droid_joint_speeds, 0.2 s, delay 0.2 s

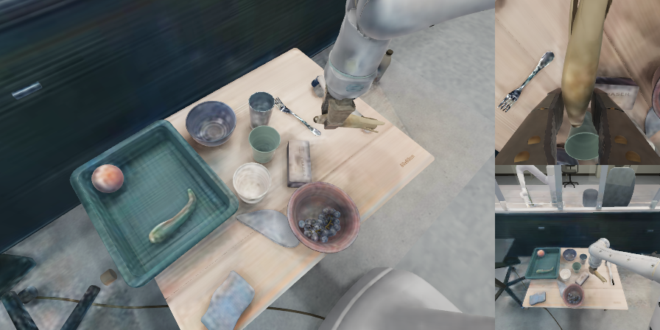R joints -20 40 56 86 -33 71 -8, 516 -148 144, 0 0 -100, -76 65 0, 30. Camera 369 239 617, 34 -30 -89, -65 -76 0

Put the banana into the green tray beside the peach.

[0.54, 0.14, -0.01, -0.28, -0.10, 0.15, -0.03, 1.00]
